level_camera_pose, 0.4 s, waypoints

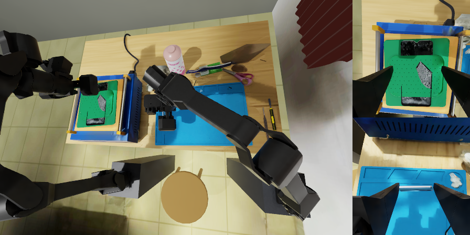R -156 545 152, -46 89 -4, -5 2 100, 57. L -412 412 205, -5 97 25, 100 5 3, 85. Camera 601, -18 96 22, 98 18 0
R461636288454589496495502600057 L397603301495597525600505503085

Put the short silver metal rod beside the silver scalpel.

R498634284475597498497501600047 L397603301495597525600505503086
